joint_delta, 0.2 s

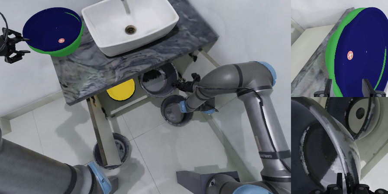R joints -88 -175 -92 34 130 45, 653 -249 -286, 47 64 -61, -28 -55 -79, 15. L joints -50 -112 -102 -35 53 -32, 690 498 176, 62 -26 -74, 67 -31 68, 47. Camera 155 4 752, 38 -4 -93, -9 -100 0

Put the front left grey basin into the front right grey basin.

R526478589443427588485 L500500500500500500501
